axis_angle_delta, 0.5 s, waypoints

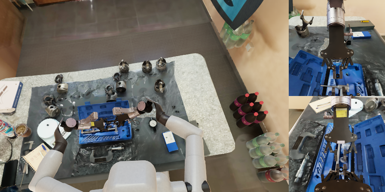R 441 134 115, -10 81 -57, 99 12 0, 10. L 435 177 97, 10 -82 -57, -99 -13 1, 18. Camera 43 -41 1264, 45 -3 -89, -10 -99 -2

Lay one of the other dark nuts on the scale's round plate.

right position: 0.0 0.0 0.0; rotation: 0.10 0.85 -0.52 0.1; gripper: 0.1
left position: 0.5 -3.2 0.4; rotation: -0.24 -0.78 -0.58 0.6; gripper: 1.9
